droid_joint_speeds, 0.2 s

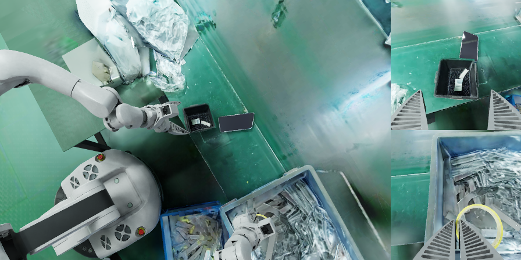R joints 48 -54 -100 -69 131 -58 -39, 680 -372 179, 40 -4 -92, -10 -99 0, 5. L joints -43 49 105 -105 -127 29 47, 641 103 135, 54 -14 -83, -26 -97 0, 119. Camera 570 -110 1247, 8 13 -99, 86 -51 1

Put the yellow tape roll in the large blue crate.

[-0.04, 0.02, -0.02, 0.18, -0.18, -0.01, 0.22, 1.00, 0.00, 0.00, 0.00, 0.00, 0.00, 0.00, 0.00, 0.00]
